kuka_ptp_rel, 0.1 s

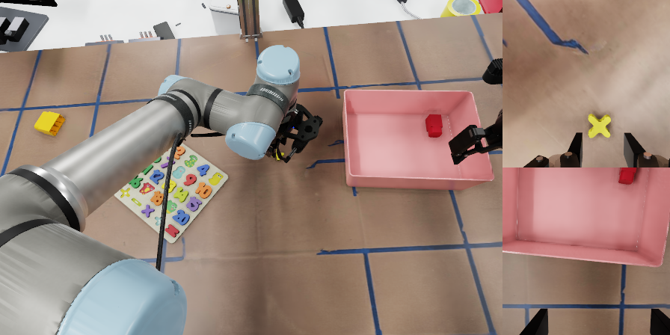R joints 67 -101 114 -104 -90 -23, 427 -410 251, 0 0 -100, 0 -100 0, 87. L joints -116 -130 -81 -59 90 -257, 579 -56 50, 0 0 -100, -77 64 0, 40. Camera 186 -21 808, 41 4 -91, -4 -100 -6

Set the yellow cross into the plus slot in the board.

R: GRIP(87.6)
L: GRIP(40.3)
